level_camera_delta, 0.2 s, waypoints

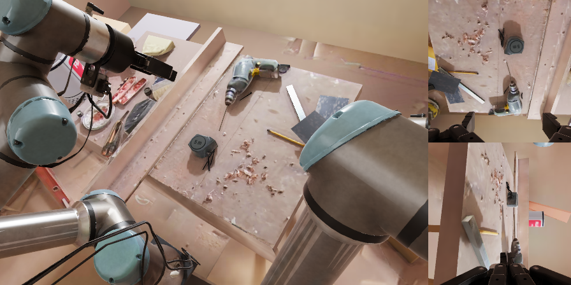R 135 769 498, -88 28 39, -25 -96 11, 3. L -249 434 506, 26 88 40, -83 0 55, 87. Camera 846, -23 81 55, 96 27 0

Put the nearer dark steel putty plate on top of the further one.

R554507578501507502498
